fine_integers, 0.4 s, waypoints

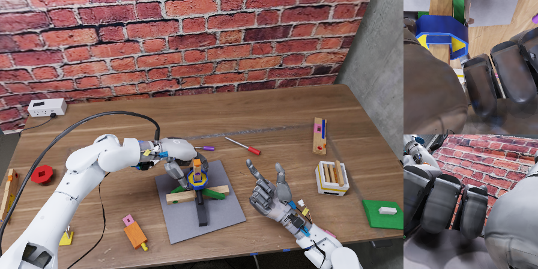R 443 -165 224, 24 36 90, -54 -72 43, 73, tips -68 -124 232, -66 -210 232, -26 -147 132, -5 -150 127, 11 -158 120. L 497 18 123, -18 -18 -97, 71 -70 0, 60, tips -81 134 218, -80 206 218, -34 149 119, -14 153 120, 4 157 115. Camera 41 66 873, 64 -10 -76, -15 -99 0
44304,-16528,22367,1558,5615,24500,7335,-6836,-12403,23206,-6566,-21026,23241,-2617,-14718,13250,-511,-14996,12701,1138,-15819,12042,49750,1823,12328,27912,11663,-3646,5994,-8078,13365,21820,-8008,20578,21827,-3382,14929,11939,-1433,15310,11953,383,15709,11471

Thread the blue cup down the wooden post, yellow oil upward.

44302,-16532,22373,1559,5612,24501,7635,-6840,-12408,23206,-6559,-21008,23243,-2619,-14723,13244,-507,-14988,12710,1136,-15824,12038,49743,1807,12323,27904,11662,-3650,7095,-8076,13366,21819,-8001,20566,21827,-3378,14919,11953,-1433,15310,11953,380,15719,11459
